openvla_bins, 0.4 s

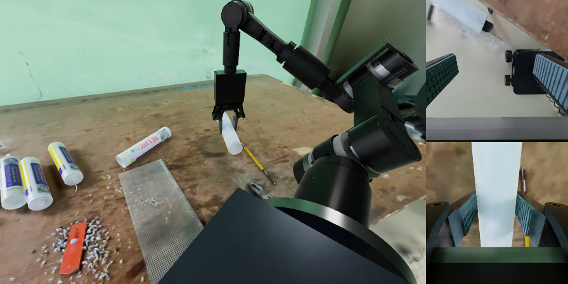R 54 -49 681, 1 80 60, 99 -10 12, 44. L -517 357 16, 1 79 61, 62 -48 62, 84. Base. Head -52 35. Camera 435, 0 -81 -59

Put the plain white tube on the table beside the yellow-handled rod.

132 143 107 126 118 121 0 128 128 128 128 128 128 255 128 128 128 128 128
